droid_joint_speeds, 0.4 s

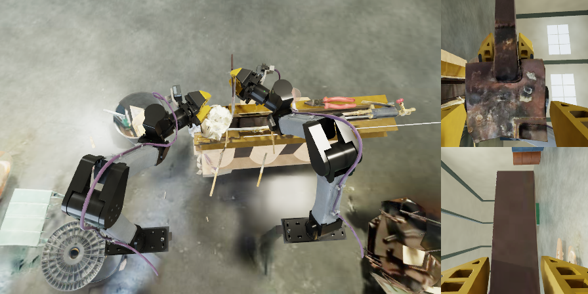R joints 16 123 65 62 -36 93, 504 -57 171, 62 78 5, 2 4 -100, 39. L joints -21 104 47 54 36 -87, 407 38 185, 54 -84 -6, 1 -6 100, 67. Camera 19 17 866, 32 -2 -95, -6 -100 0

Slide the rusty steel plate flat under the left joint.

[0.00, 0.00, 0.00, 0.00, 0.00, 0.00, 1.00, -0.15, 0.36, 0.38, 0.03, -0.09, -0.07, 0.28]
